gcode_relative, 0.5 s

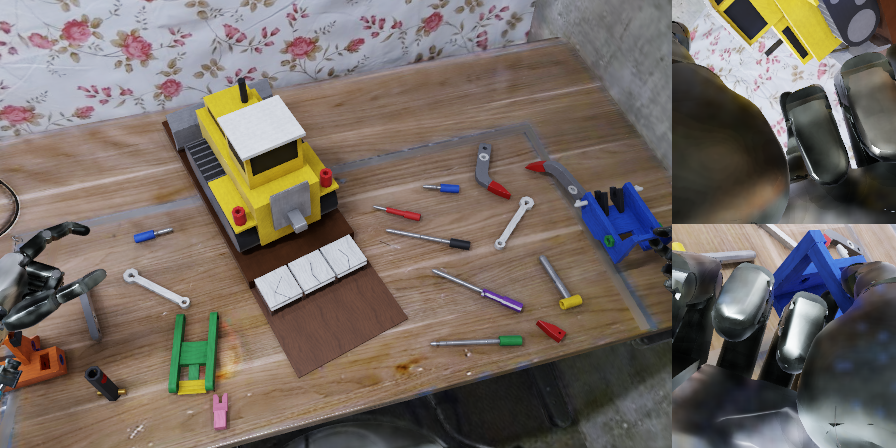R 393 -540 134, 97 25 2, -2 0 100, 9, tips 55 -145 237, 54 -163 237, 48 -134 149, 70 -130 139, 78 -143 115. L 532 294 231, 21 -97 -12, 95 23 -21, 77, tips -35 115 243, -38 205 243, -7 148 143, 14 148 139, 24 161 123. Camera 64 92 893, 54 -16 -83, -29 -96 0

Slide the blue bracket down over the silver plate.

T1 G91 G1 X-1.8 Y58.1 Z19.2 A0.8 B-6.0 C2.5 S0.0
T2 G91 G1 X-2.2 Y-12.2 Z63.2 A4.8 B-3.0 C-4.0 S33.9
T2 M100 (thumb) 9.2 20.6 -3.9
T2 M100 (index) 10.5 -26.7 -3.4
